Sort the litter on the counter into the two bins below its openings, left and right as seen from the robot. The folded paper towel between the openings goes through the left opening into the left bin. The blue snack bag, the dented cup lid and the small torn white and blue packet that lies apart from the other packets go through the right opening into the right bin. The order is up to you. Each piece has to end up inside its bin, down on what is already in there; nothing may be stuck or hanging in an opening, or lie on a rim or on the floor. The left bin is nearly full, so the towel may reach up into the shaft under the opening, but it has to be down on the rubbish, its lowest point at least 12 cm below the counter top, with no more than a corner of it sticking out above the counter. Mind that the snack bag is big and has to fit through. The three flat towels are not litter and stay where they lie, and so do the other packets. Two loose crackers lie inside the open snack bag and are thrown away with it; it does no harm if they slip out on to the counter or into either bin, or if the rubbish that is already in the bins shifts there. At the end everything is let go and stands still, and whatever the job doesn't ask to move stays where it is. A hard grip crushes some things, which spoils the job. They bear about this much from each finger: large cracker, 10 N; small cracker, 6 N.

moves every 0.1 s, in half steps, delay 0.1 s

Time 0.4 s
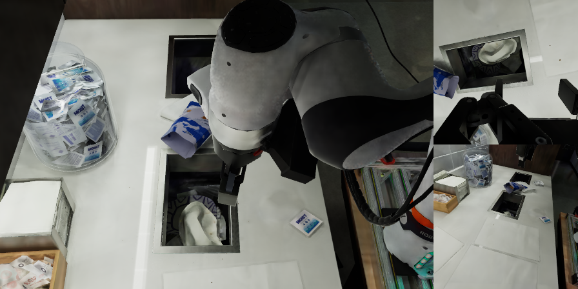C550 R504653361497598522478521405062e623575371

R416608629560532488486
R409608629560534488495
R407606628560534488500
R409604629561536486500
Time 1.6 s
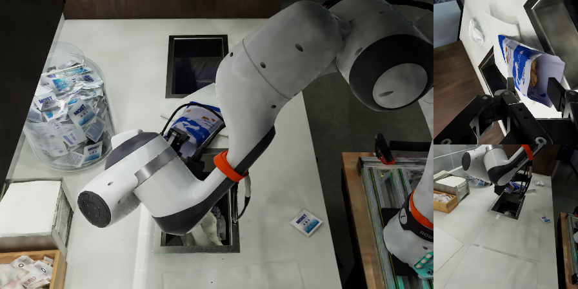C550 R479703421535548581459585467044e553601380

R509528567509504501500
R507516552
R509512546
R507508533
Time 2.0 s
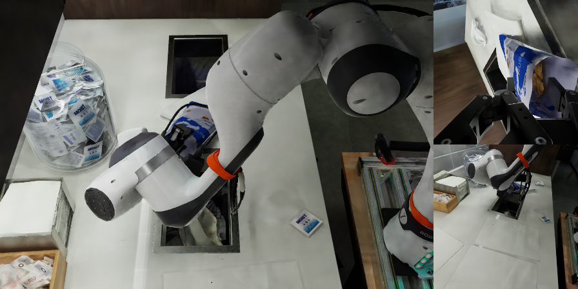C550 R481709431538544581459587472044e550606383

R505506522
R502500511
R500498507
R498498506
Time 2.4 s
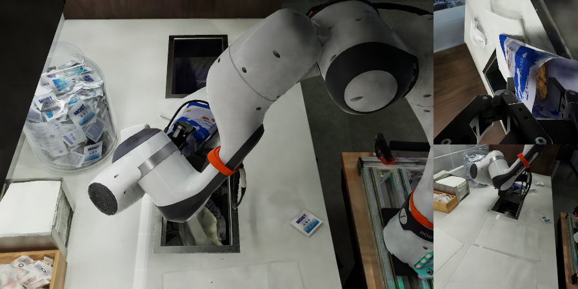C550 R482710433539544581459587472044e550606384

R498498506
R501496506
R502496504
R502494504
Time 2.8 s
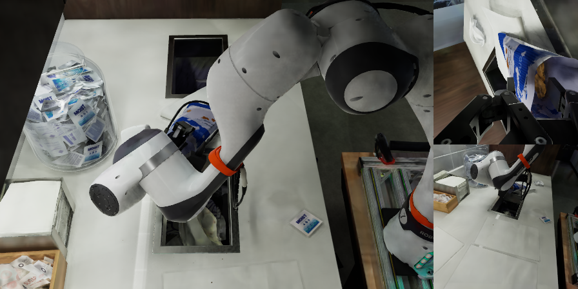C550 R481710434537544582459587473044e550606384

R503494502
R502494501
R503496499
R501498498
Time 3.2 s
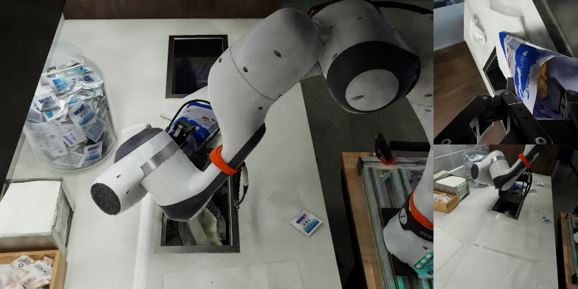C550 R482710434537544582458587473044e550605384

hold
hold
hold
hold
R500500500500502500460
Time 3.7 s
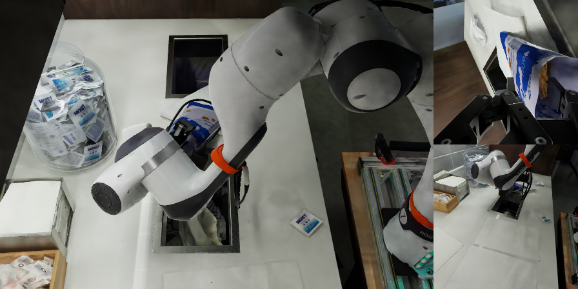C550 R482709434537544582458587473044e550605384

R500500500500502500460
R498500499500502500460
R500500500500502500467
R500500500500502500477
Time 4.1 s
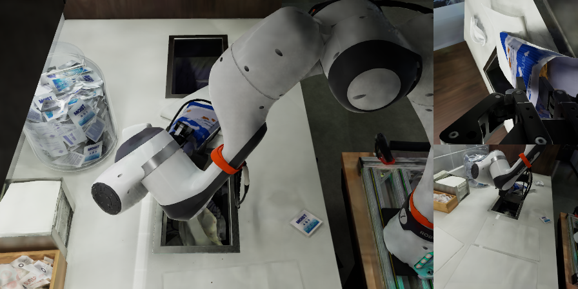C550 R482709434537544582458587473018e550605384

R498498499500502500486
R499470502500500500492
R499446502498500499493
R503404525493492496494
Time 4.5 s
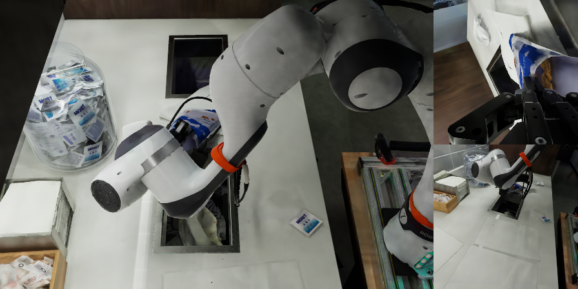C550 R482707435537543582457587474005e552604384

R509368546489486491495
R518368594480472483500
R524382634470458476500
R529420667464444470496
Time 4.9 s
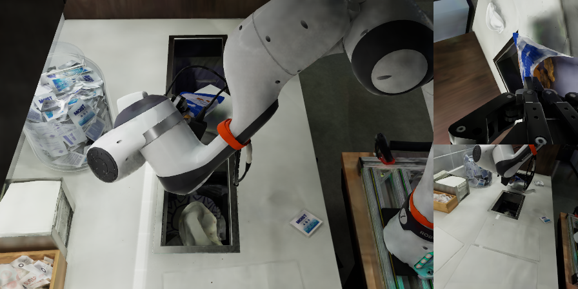C550 R480692442533547582462586466004e559596386

R533450682460438465496
R533470682460432463496
R531478676461430461496
R524480671463430462496
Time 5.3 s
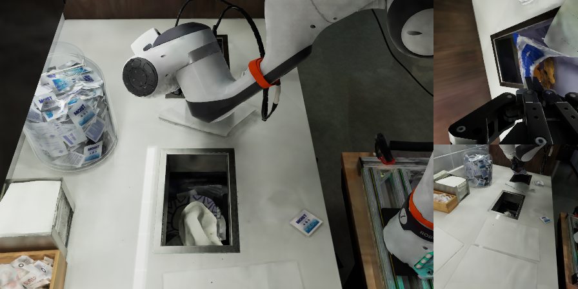C550 R483684471517561578487580441004e573587393

R519478668463430462496
R512482657463434465496
R504482650464438468496
R492486621471450475496
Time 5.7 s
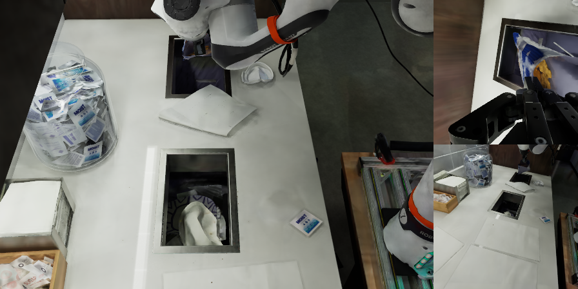C550 R487681495505572569518568429004e580585400

R483496594478460479496
R475508555485474486496
R471514524491484492496
R471514508494490494496
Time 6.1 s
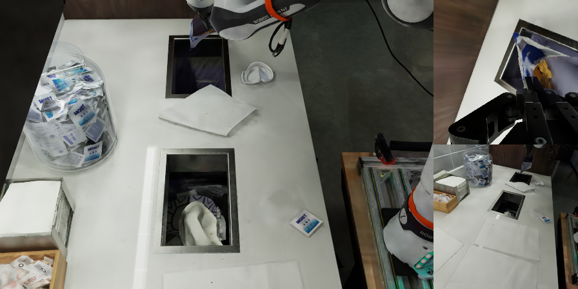C550 R490678511500580560540555427004e581587407

R477512502495492497496
R483508504497494498496
R487508506
R491506506
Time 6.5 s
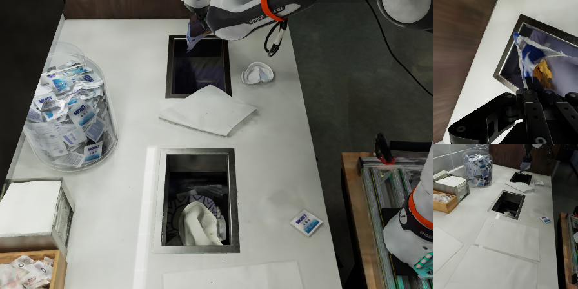C550 R487679511499580559542554427004e580588408

R494506506
R496504502
hold
hold
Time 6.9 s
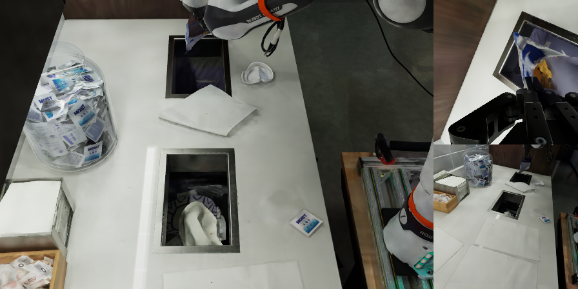C550 R486680512499581559544553427004e579589409

hold
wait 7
R503528507494502498496
R502558511489502498496
R500598522482500498496
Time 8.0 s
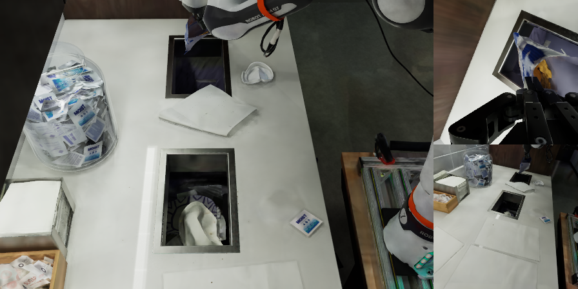C550 R486681512499582558543553427004e578590410

R497628531478498498496
R489646540476498501496
R481652545475498503496
R478652545475498503496
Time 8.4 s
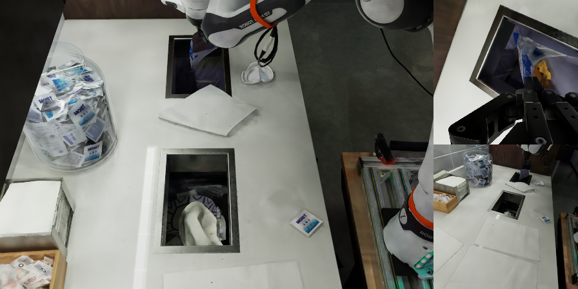C550 R489698514501588548543543421004e575596416

R475650546475496503496
R473648547476496504496
R473648547476496504496
R474646545476498504496
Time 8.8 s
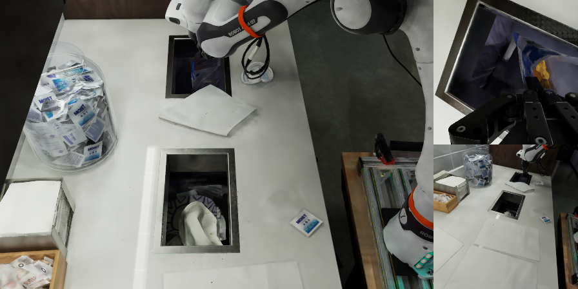C550 R489720519501594535544531415004e571609427

R477644544477498502496
R480620539480498502496
R479596534484498499496
R481558526490498501496
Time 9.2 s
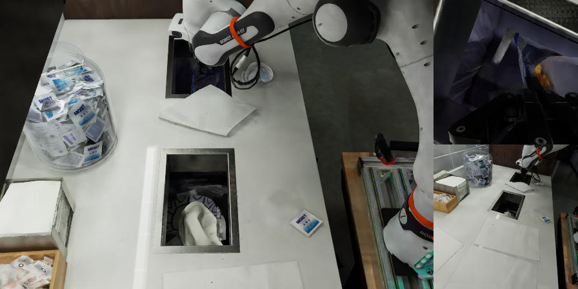C550 R488739523500597524544521413004e568624436

R482530517
R486512510
R491504504
R494504501
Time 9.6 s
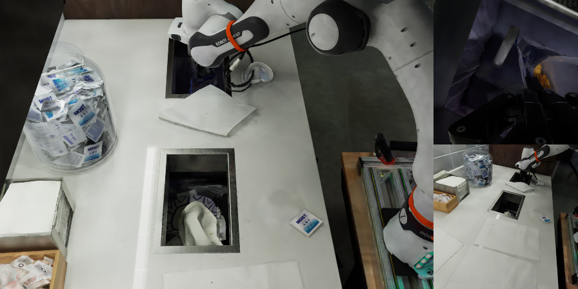C550 R486744526499598521544519412004e567631439

R497506501
R500508500
R500508500
R500504500
